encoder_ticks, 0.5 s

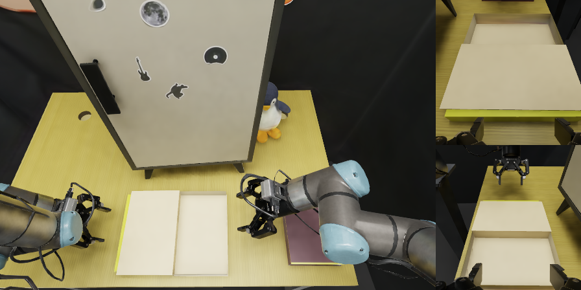R joints 80 -91 149 -137 -46 75, 316 -53 208, 0 71 -71, 100 1 0, 85. L joints 101 -64 146 -164 -128 283, 313 348 92, 0 -62 -79, -100 0 0, 87. Camera 83 -2 918, 53 1 -84, 1 -100 -1
2954,1012,3742,486,1527,2902,85,3193,1320,3704,186,596,5271,87

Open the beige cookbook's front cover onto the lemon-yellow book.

2927,994,3741,529,1519,2866,85,3202,1288,3699,229,598,5281,87
